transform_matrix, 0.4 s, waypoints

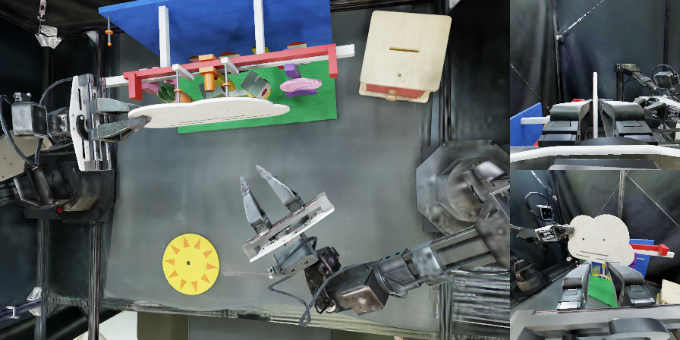R 17 -77 326, 82 54 17, 55 -83 0, 24. L 108 79 385, 7 -98 20, -100 -7 -3, 5. Camera 1 -209 875, 5 23 -97, 1 -97 -23
right matrix: -0.143 0.553 0.821 0.017 -0.098 -0.833 0.544 -0.077 0.985 -0.002 0.173 0.326; gripper: 0.024
left matrix: -0.043 -0.997 0.065 0.108 0.199 -0.072 -0.977 0.079 0.979 -0.029 0.202 0.385; gripper: 0.005

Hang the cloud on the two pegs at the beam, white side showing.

right matrix: -0.135 0.549 0.825 0.017 -0.101 -0.836 0.540 -0.077 0.986 -0.010 0.169 0.327
left matrix: -0.043 -0.997 0.062 0.110 0.200 -0.069 -0.977 0.076 0.979 -0.030 0.203 0.384; gripper: 0.000
